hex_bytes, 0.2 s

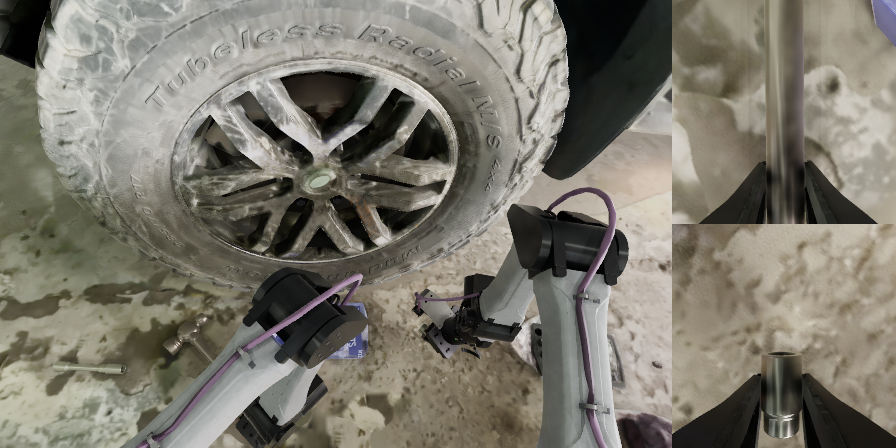R 228 836 294, -31 91 26, 73 5 68, 23. L -147 844 130, -30 92 24, 66 2 75, 21. Camera 872, 1 81 59, 100 -1 0

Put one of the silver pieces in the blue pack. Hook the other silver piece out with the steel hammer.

88080E6E478B833876FFF8EB7DC8147718168F0FFF
